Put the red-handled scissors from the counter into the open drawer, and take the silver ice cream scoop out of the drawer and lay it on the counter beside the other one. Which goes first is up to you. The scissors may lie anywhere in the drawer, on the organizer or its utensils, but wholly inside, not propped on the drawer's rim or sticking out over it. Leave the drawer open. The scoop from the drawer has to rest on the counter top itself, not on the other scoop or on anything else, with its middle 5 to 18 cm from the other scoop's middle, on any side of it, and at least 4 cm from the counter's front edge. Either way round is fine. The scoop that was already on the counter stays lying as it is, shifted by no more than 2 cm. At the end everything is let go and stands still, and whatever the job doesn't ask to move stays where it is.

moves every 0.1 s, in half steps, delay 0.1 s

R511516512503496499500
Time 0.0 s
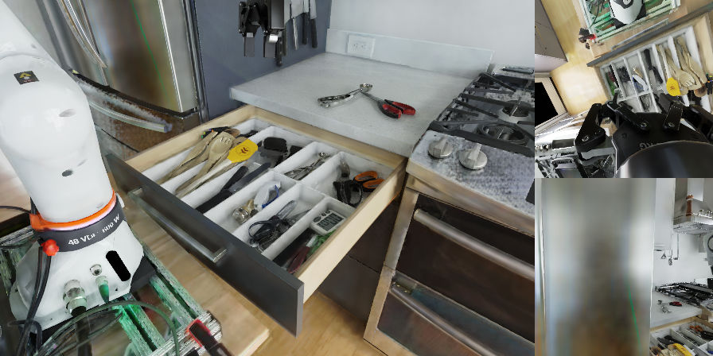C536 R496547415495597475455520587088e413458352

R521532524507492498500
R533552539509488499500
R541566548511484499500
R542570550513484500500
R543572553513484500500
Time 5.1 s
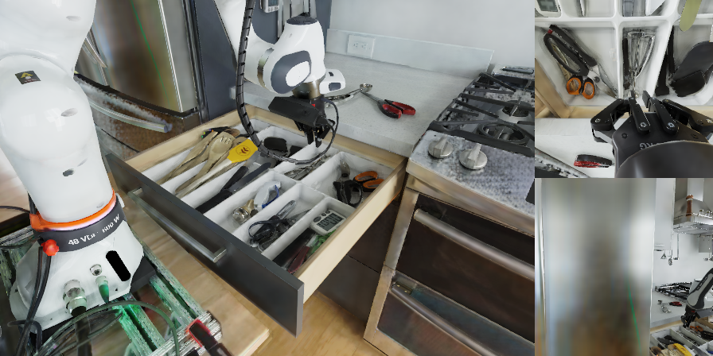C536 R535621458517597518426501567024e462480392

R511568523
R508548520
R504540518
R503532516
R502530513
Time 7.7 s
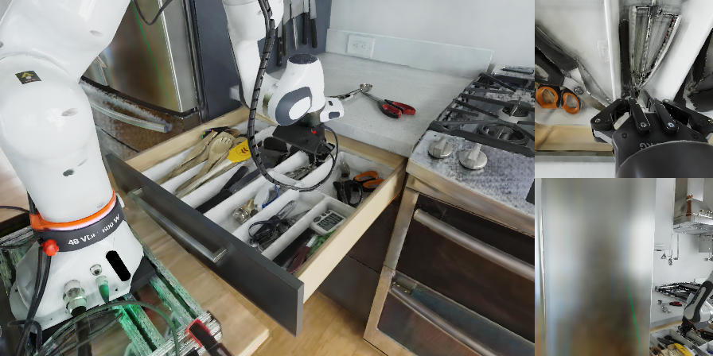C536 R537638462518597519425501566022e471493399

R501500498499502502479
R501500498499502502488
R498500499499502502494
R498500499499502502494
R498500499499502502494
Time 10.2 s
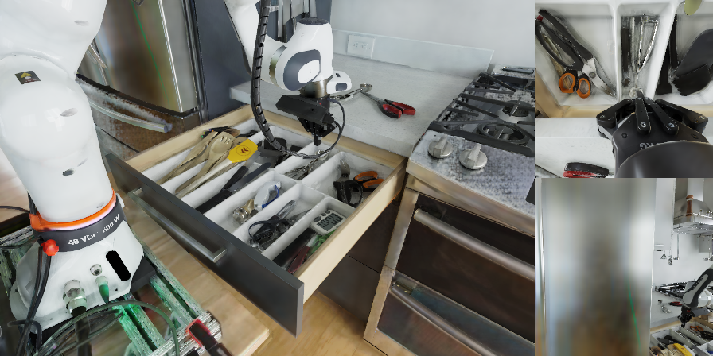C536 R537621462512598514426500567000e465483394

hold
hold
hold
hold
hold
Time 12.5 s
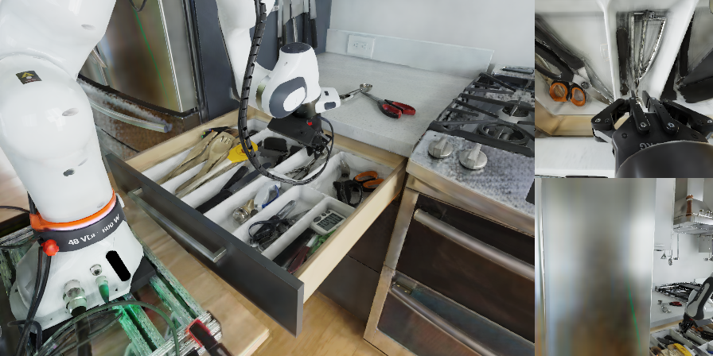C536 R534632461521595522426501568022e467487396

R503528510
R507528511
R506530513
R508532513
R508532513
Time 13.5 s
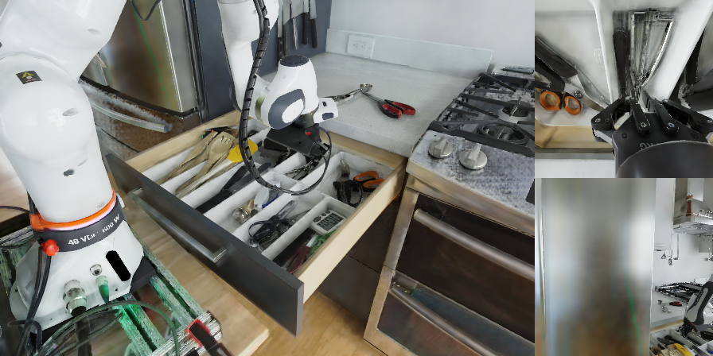C536 R534638461521595522426500568022e470492399

R507510511
R504508508
R501504504
hold
hold
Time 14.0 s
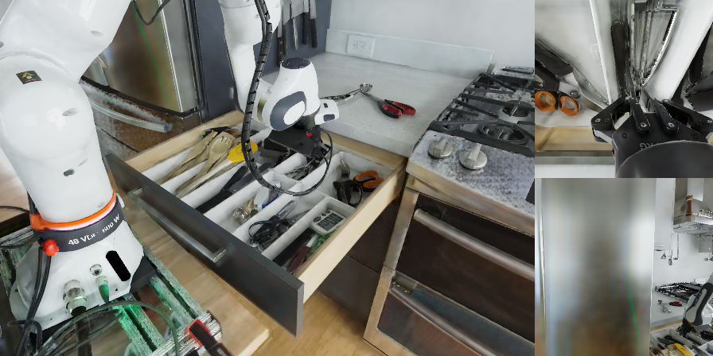C536 R535639463521595522427500568022e471493400

hold
hold
R499498496
hold
hold
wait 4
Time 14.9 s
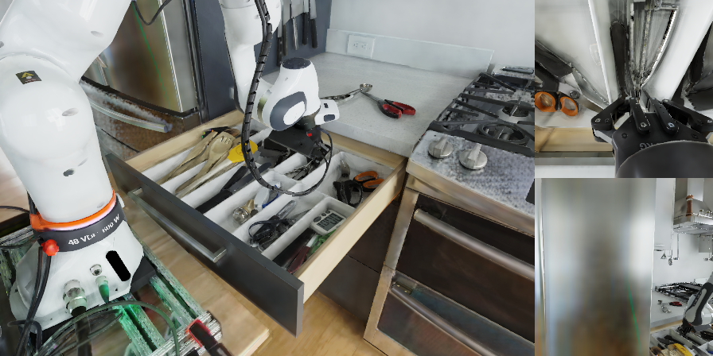C536 R535639463521595522427500568022e471493399

hold
hold
hold
R498498499500502500478
R498498499500502500478
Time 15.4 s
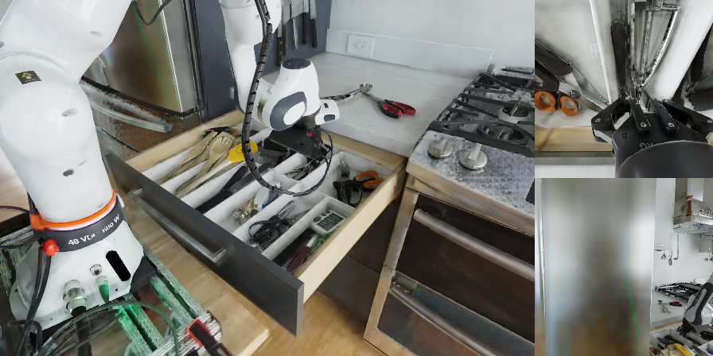C536 R535639463521595523427500568020e471493399

R498498499500500500481
R498498499500500500490
R498498499500500500493
R498498499500500500493
R498498499500500500493
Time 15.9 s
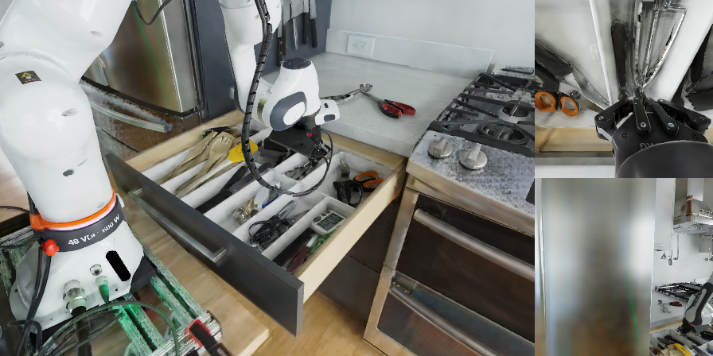C536 R535639463520595522427500568008e471493399

hold
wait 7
R501480503497500503493
R502460505494500504493
R501436503490500509493
R501420503487500513493
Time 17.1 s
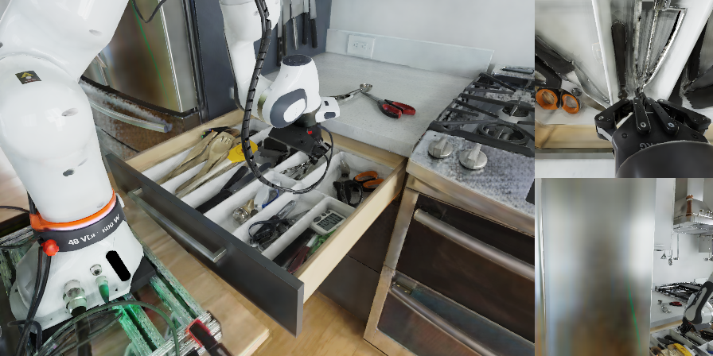C536 R535635463519596522427499568008e469490398

R502410501485502512493
R503408499485502512493
R501436498489502509493
R504466495492502506493
R504492493494504504493
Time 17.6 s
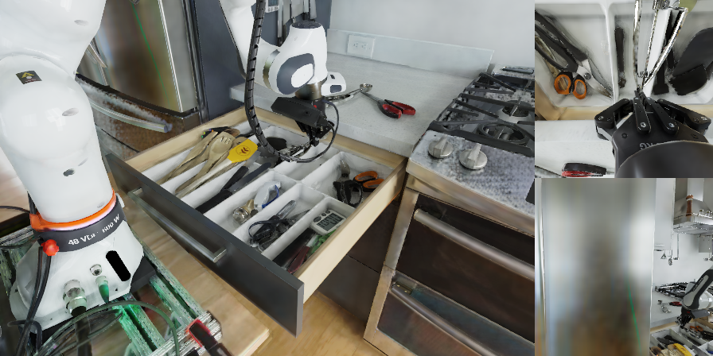C536 R535620464514598517426499567008e464482394

R504508493495504502493
R506510494495504502493
R506510496495504502493
R507508498
R508506503
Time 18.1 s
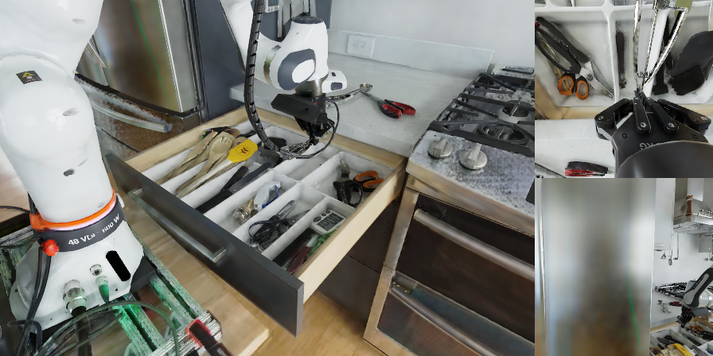C536 R534620462512598515427499568008e463482393

R508504507
R506504506
R505504504
R504502501
hold
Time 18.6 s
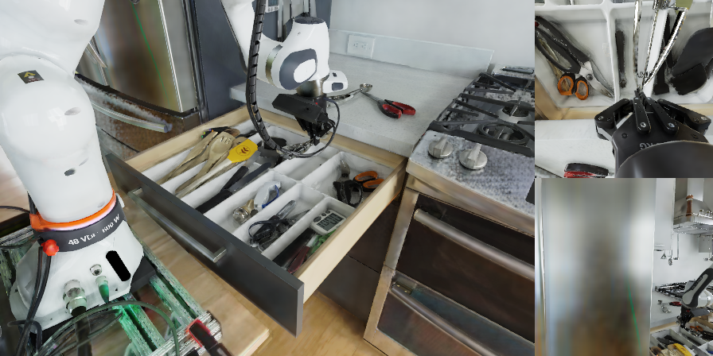C536 R535621463512598514428499569008e463482394

hold
hold
hold
hold
R483494482
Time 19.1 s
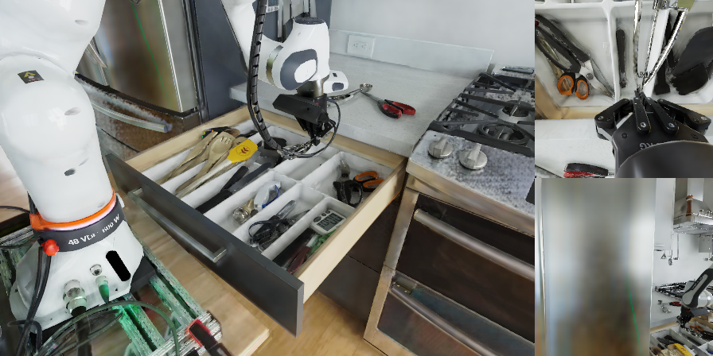C536 R535621463512598514427500569008e463482394

R470490464
R450482443497500501493
R437472425
R444466434
R452434443
R459406452506498496493
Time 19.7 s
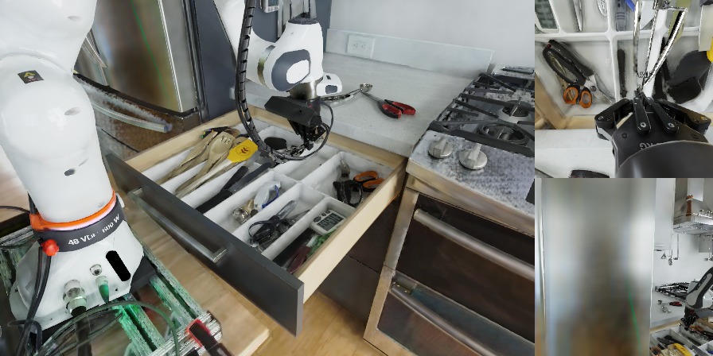C536 R528619455510599511428500569008e458477390

R470374464506498494493
R472354469506498496493
R475344481506498496493
R479344488508498496493
R488378515508500496493
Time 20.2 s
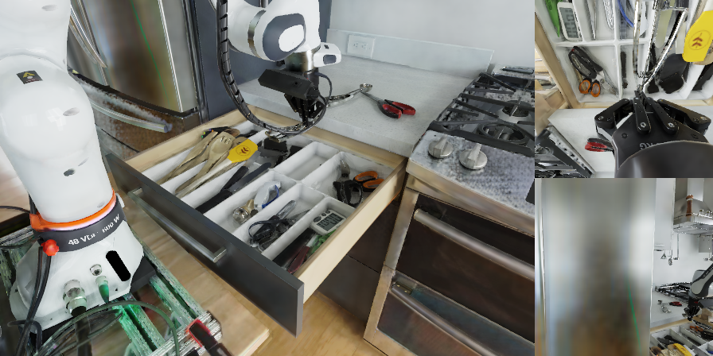C536 R527595453514598514428501569008e448467381

R497414539508504496493
R507446560505506498493
R518474578505508498493
R526490589503508499493
R532504598503508499493
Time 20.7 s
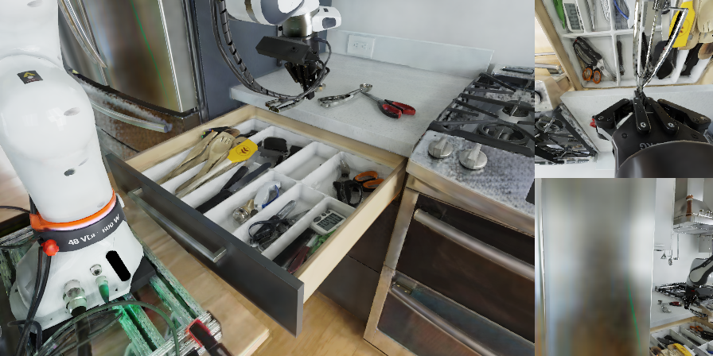C536 R529582462518597517431500572008e444465378

R528510579503506499493
R531512582503506499493
R532508585503508499493
R535504595503508499493
R528502577503506499493
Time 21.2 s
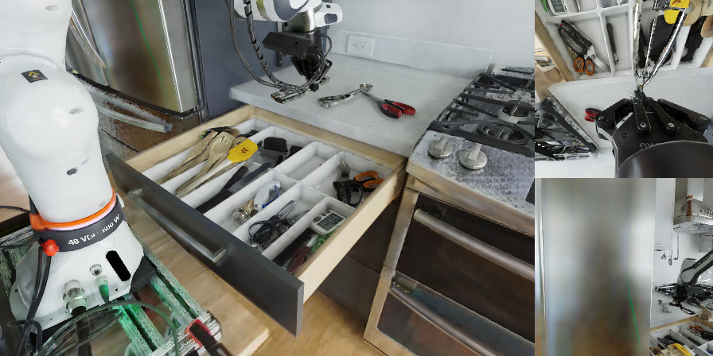C536 R534582477520596517434500575008e450470386

R532504581503506499493
R535504584503506497493
R540504594503508497493
R531506576503506499493
R532506581503506499493
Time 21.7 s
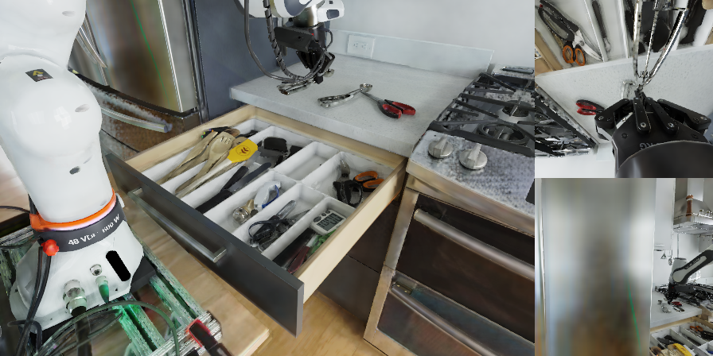C536 R539582491523596518438500578008e454476394

R537506584503506497493
R540504594503508497493
R532506579501506496493
R533510583501506496493
R535514588503508497493
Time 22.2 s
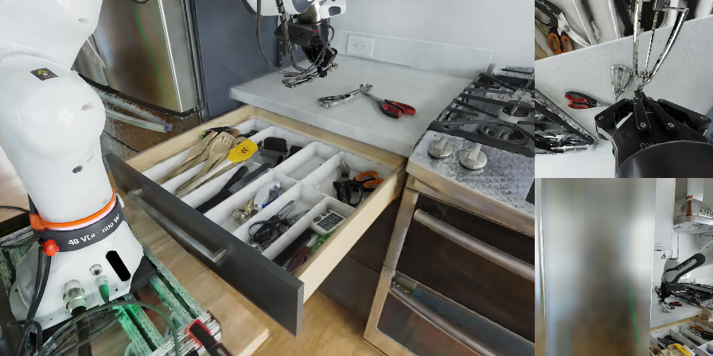C536 R544582504525595518442500581008e458485402

R540514598503508497493
R532514579503506497493
R532534572
R529548563
R527554558503502499493
